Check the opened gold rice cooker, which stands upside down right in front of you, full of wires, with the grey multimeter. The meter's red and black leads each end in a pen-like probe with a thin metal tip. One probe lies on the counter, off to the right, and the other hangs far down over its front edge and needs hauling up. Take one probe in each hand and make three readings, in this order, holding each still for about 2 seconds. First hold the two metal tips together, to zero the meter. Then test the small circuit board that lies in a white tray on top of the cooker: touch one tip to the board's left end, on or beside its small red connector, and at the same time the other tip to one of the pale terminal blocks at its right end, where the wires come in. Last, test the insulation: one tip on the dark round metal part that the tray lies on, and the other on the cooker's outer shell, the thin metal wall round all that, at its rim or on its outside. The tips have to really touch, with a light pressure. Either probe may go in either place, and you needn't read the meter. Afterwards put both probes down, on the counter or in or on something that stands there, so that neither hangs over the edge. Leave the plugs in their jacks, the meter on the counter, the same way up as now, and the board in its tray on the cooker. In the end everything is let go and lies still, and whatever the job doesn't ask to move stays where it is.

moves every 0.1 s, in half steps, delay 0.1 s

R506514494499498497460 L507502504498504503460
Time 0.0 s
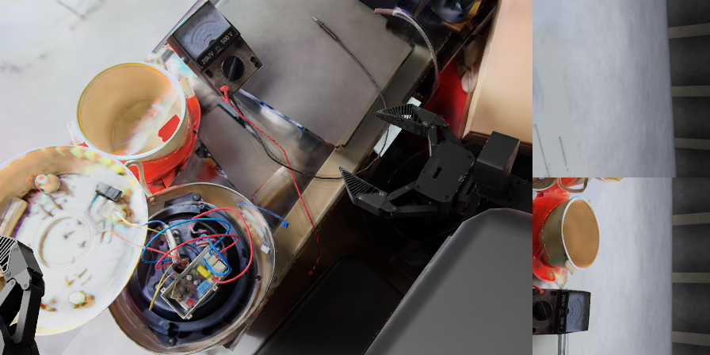C574 R526656314419527552555501584095e651598259 L413626269440527575578501563095e493654176

R509528489497496494460 L514502508495508509460
R516548479494494490460 L525508512489512515460
R519562474494492487472 L532510516486516517468
R517554478494492490488 L529510514488514514483e468478435
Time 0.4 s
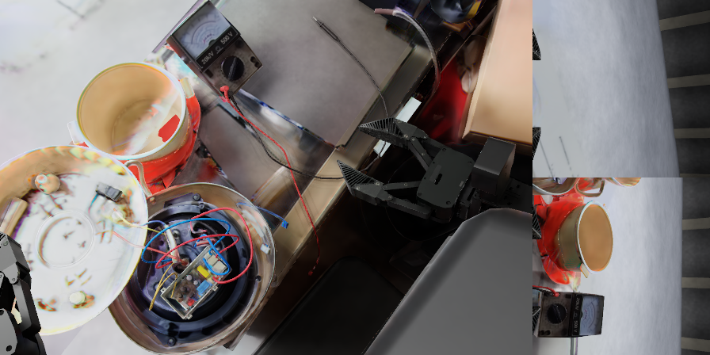C574 R528663312419532549552500585056e652597260 L416626271442526577581510557055e491652170

R518552476494492490500 L527508513489514515492e465474436
R520560473494492487500 L528510512487516518500
R518556476495494488500 L530514513488514516500
R517554478495492488500 L530512515488514516500
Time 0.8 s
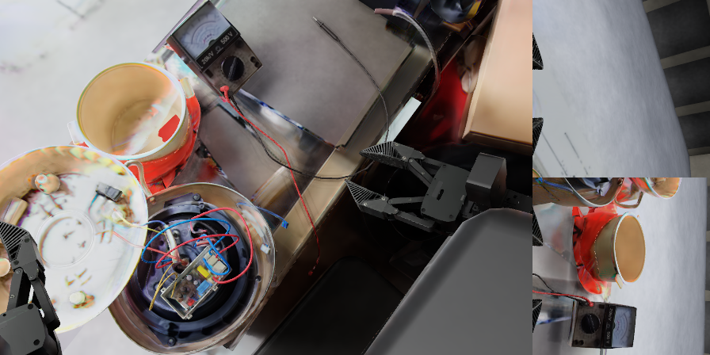C574 R532674307420541544548499588048e652597261 L422627274447526581585524548044e485647158

R519560474494492487500 L534512517486518517500
R517554478494492490500 L529508514488516514500
R516554477494492490500 L529506514489514515500
R516562477495492488500 L532504516489516519500
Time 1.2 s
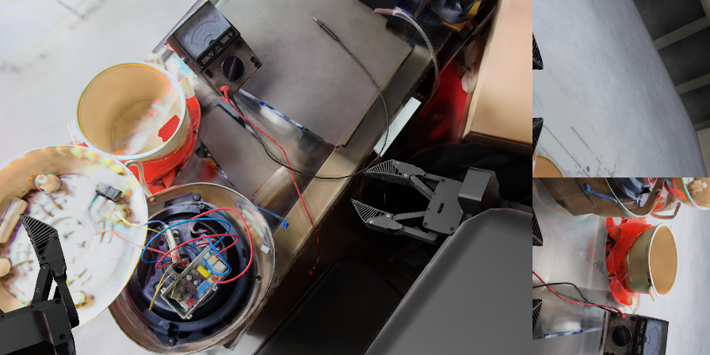C574 R536686302421549538543499590048e652598263 L427629277453527584586537536044e478642151

R512554479494492490500 L530506515490514517500
R509554480494492490500 L529506514488516516500
R510562478494492487500 L532506516487518518500
R509556480495494488500 L526502515490514517500
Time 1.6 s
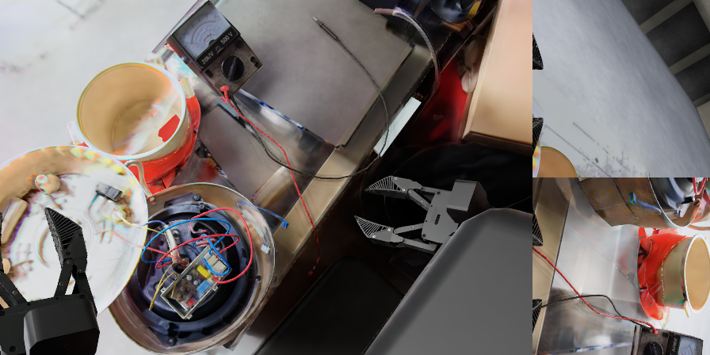C574 R539698298424557531538500593048e651602265 L433630280459528587583550523044e471636148

R504554481498494492500 L530504515489514515500
R503564479496492491500 L534504517487516518500
R503556483495494493500 L528504516490516517500e452460500
R499554486499496495500 L529506514490516517500e452460503
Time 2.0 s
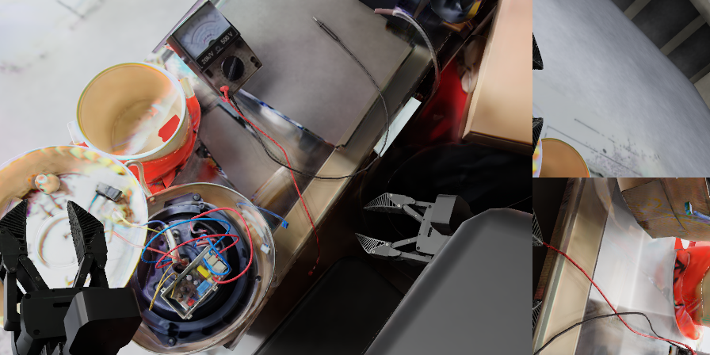C574 R541711293427564525533500594048e648608266 L440631283466531589578562509044e461629148

R499564481500496493500 L529506514487516518500
R498558483497496494500 L527504513489514515500
R495556485497496494500 L526502515490514517500
R493564484499494495500 L529506517487516518500
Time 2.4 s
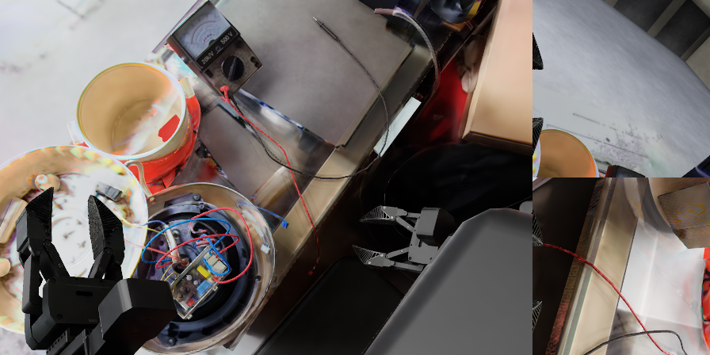C574 R542722290429567523530500595048e645614266 L445632286470534589571570497044e454623149

R492556486499496495500 L529504514489514515500
R491556488499496495500 L526502515490514517500
R488562484497496494500 L532506516488518521500
R489556487499496495500 L527504513490516517500
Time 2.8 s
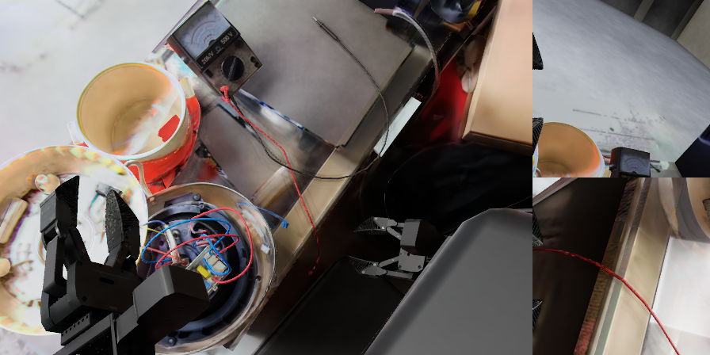C574 R541736286433572519526500596048e640622265 L452633289476538589559579482044e446618155

R486552488499496495500 L523504513489512515500
R489552487499496495500 L521504512489512515500
R490546490498496496500 L526502515492512514500
R491536492 L517502510494510510500
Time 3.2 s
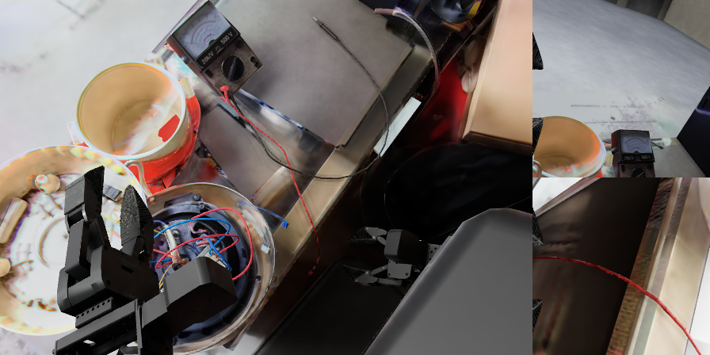C574 R540746284435574516524499597048e635628265 L456634291479542589550582473044e442615160

R491528495499498497500 L516504509496508507500
R493524492 L508500507496506507500
R492520493 L511504504494506506500
R494516494498498499500 L507500504497504505500
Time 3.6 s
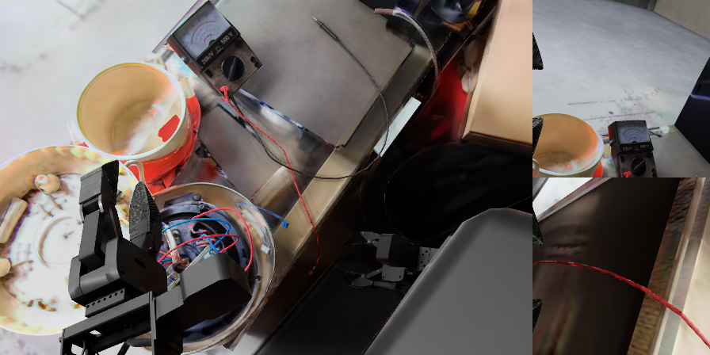C574 R539751283436576515522500597048e631632264 L459634293482544588544584467044e439613163

R494514494 L507502504498504503500
R495514497 L506500506498502503500
R494514494499498497500 L507502504497502505500
R494512494 L509502505497504505500
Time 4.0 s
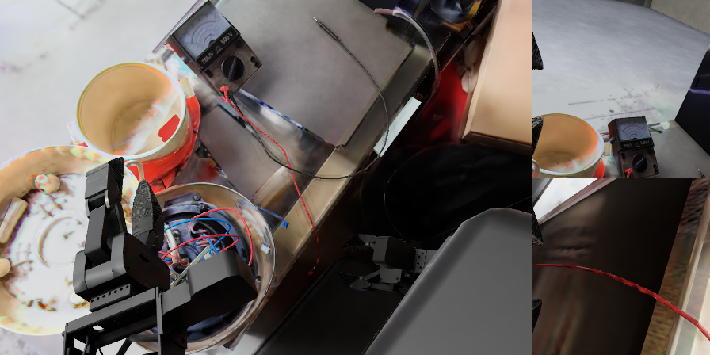C574 R539755282437576514521500598048e629634264 L460635294482545588540585465044e438612166

R495506497 L505502503e502504501
R497502498 Le505508496
R497500498
R497500498
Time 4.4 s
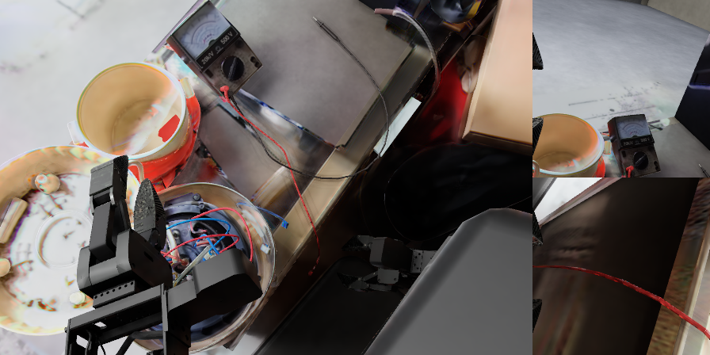C574 R539756282438577514521500598048e628635264 L461635294483545587538585463044e438613167

R497500498
R497498498
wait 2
R488514500
R478530501
R465546505
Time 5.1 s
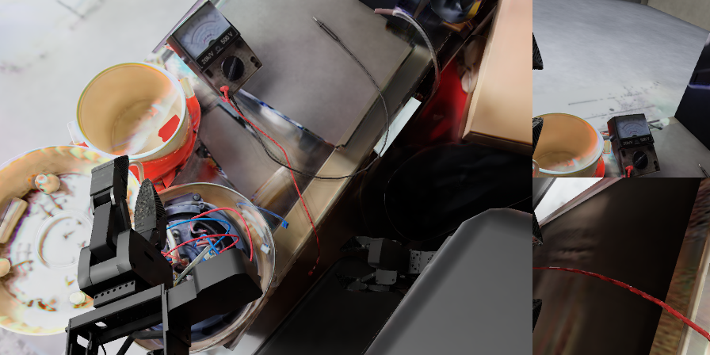C574 R538758281437577513521500598048e626636264 L461635294483545587538585463044e438613167

R461550508
R461544508
R475524507
R481518505
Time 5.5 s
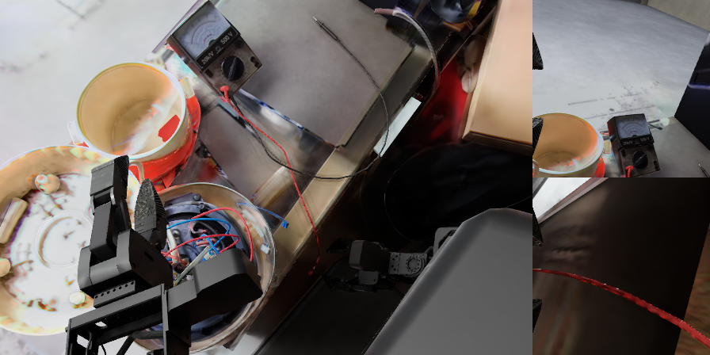C574 R531767282437577513521500598048e617643264 L461635294483545587538585463044e438613167

R485522503
R483522502
R485518503e476512518
R486514504e479510520
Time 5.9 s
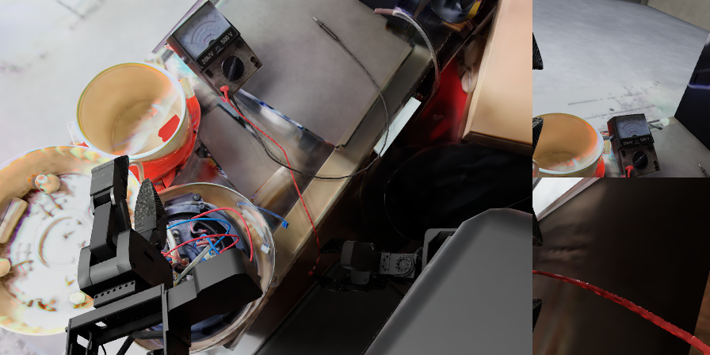C574 R528771282437577513521500598048e612646265 L461635294483545587538585463044e438613167

R492514507
R493514508
R491512504
R489510503
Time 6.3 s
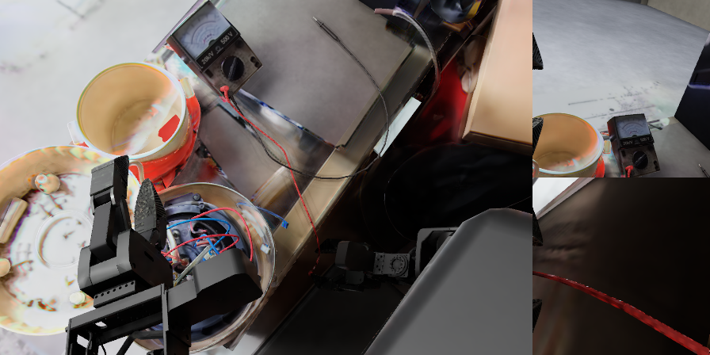C574 R526773282437577513521500598048e608647267 L461635294483545587538585463044e438613167

R495506501
hold
Re499500513
Re499500513
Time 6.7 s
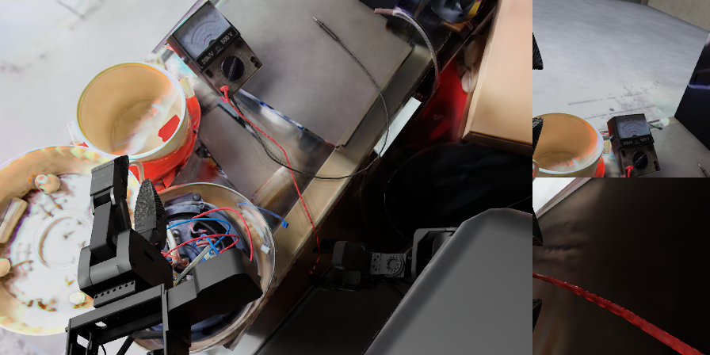C574 R525774282437577513521500598048e606648267 L461635294483545587538585463044e438613167

R501502505
R502502504
hold
hold
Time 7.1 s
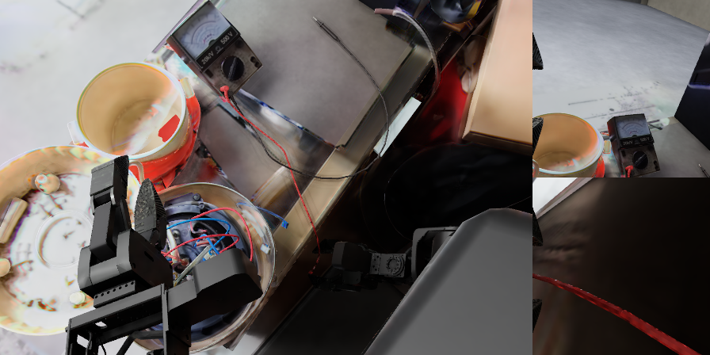C574 R525775283437577513520500598048e606648269 L461635294483545587538585463044e438613167

hold
hold
hold
R504500500500500500460
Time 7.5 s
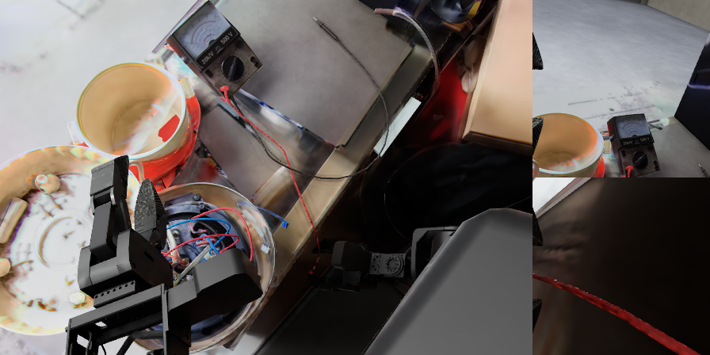C574 R525775283437577513521500598048e606648269 L461635294483545587538585463044e438613167

R509500501500500500460
R509500501500500500462
R505502499500500500481
R504502498500500500494
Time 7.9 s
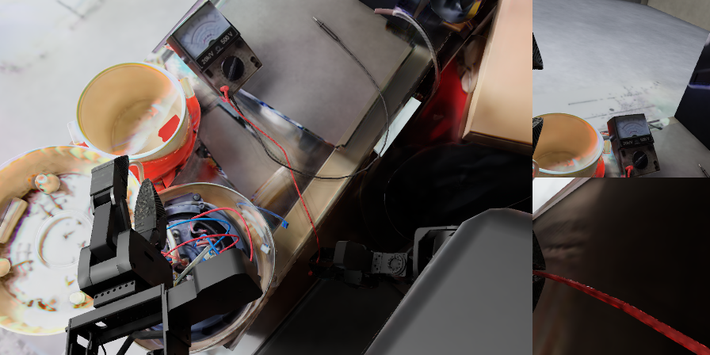C574 R526774283437576513521500598004e607648269 L461635294483545587538585463044e438613167

hold
R499476495 L507502500497504505500
R498454492 L515506502496510511500
R505438491 L521510503494514515500
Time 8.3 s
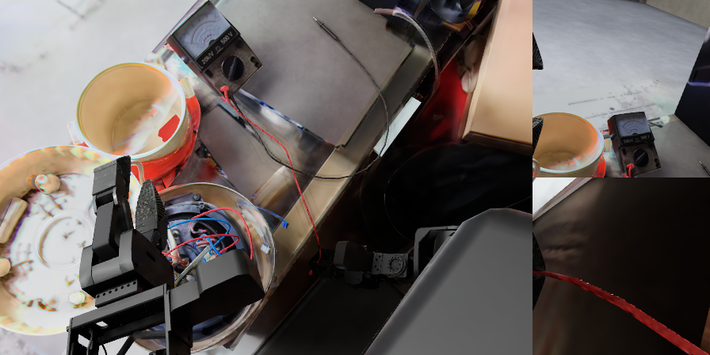C574 R525772282437576513521500598002e610647269 L462635294484546587535585462044e438612167

R514432492 L518514501493514517500
R517428491 L518512501493514517500e494490506
R515454495 L510510499494508510500
R515454495 L513512501494510510500
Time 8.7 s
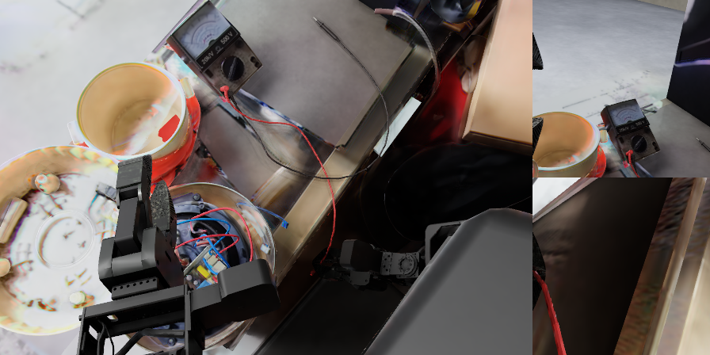C574 R527758281437576513521500598002e622640270 L466637295487548587522587455044e436609169

R515442495 L521510503494514515500
R513428494 L521512503493514517500
R513456494 L515508502496510511500
R513456494 L513508501496510511500
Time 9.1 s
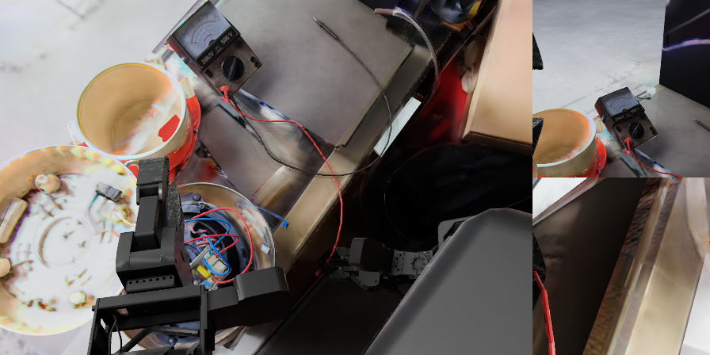C574 R528747280437576513521500598002e629634271 L470639295490551586509586450044e435608171

R513440494 L518510501494512515500
R511426493 L521512503493514517500
R510456494 L514508504496510511500e501504505
R511456497 L512506503496510511500e501504505
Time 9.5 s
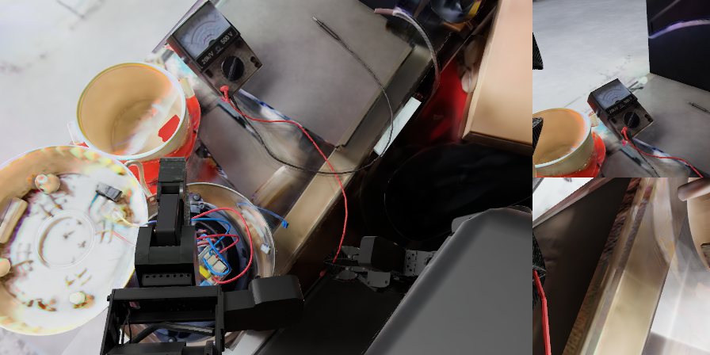C574 R530735279437576513521500598002e636627273 L474641295492553584496584446044e434606173

R513440501 L518512501492512514500
R511426502 L521512503493514517500
R510456499 L512506503497510510500
R508456502 L512508503496510511500
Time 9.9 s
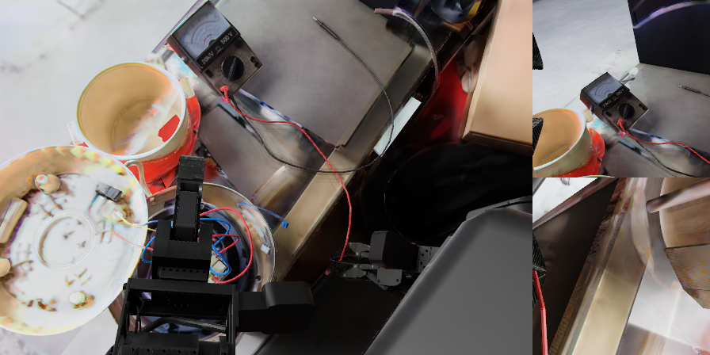C574 R531724279437576513521500598002e641621275 L477643296494556582484581444044e434606176

R509440508500496500499 L514510504493512517500
R506426510502494501499e523452544 L520512505493514517500
R509456505 L511504504497510510500
R505456507500492500499 L512508503496510511500
